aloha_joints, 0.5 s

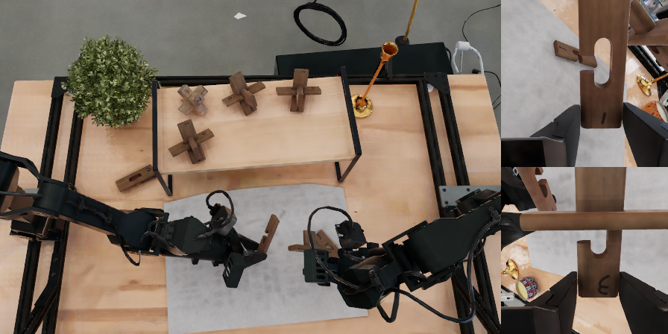R joints 27 85 57 -28 16 113, -120 -103 134, 3 60 -80, -1 -80 -60, 28. L joints -10 104 41 38 -7 -51, -74 -1 92, -5 -91 -42, -68 -27 68, 28. Camera -201 26 926, 35 -2 -94, -2 -100 1
[-0.182, 1.810, 0.715, 0.672, -0.127, -0.890, 0.35, 0.475, 1.488, 0.998, -0.481, 0.287, 1.969, 0.35]

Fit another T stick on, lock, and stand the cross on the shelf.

[-0.185, 1.922, 0.661, 1.024, -0.154, -0.518, 0.01, 0.475, 1.488, 0.998, -0.481, 0.287, 1.969, 0.00]
